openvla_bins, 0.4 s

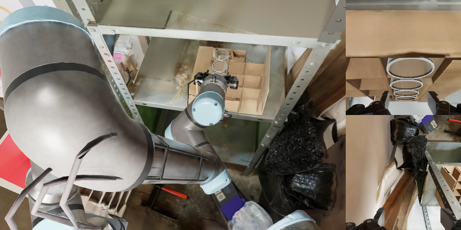R 455 -60 352, 19 -1 98, -97 -13 19, 87. L 159 -144 815, 24 -43 87, -97 -15 20, 65. Camera 751, -11 -48 -87

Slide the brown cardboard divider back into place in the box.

128 128 128 128 128 128 255 127 127 120 128 129 130 180
